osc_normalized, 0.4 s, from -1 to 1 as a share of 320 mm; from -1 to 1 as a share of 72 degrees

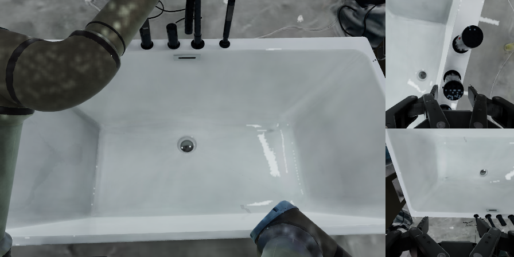R 376 -376 977, 48 -2 -88, 0 100 -2, 88. L 821 147 652, -5 0 -100, 97 22 -5, 57. Camera 73 7 1309, 45 -3 -89, -3 -100 1

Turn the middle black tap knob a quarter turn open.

[0.000, 0.000, 0.000, 0.000, 0.000, 0.000, -1.00, -0.002, 0.003, -0.036, 0.004, 0.002, -0.039, 0.04]
